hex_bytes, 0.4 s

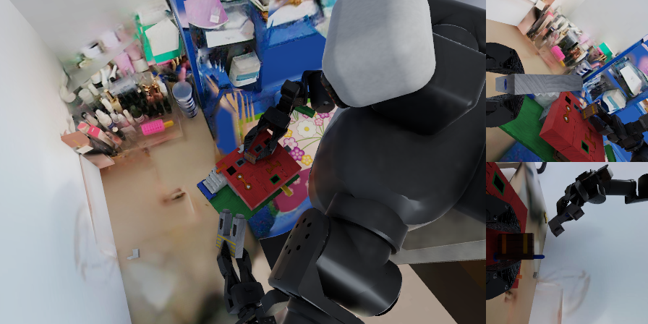R 26 871 341, -56 0 -83, -83 0 56, 37. L -36 837 75, -29 32 90, 84 53 8, 22. Camera 1000, 0 94 34, 100 0 0

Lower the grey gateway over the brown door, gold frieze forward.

800800800800800800FFF9F47BE97871DB46CFDFFF
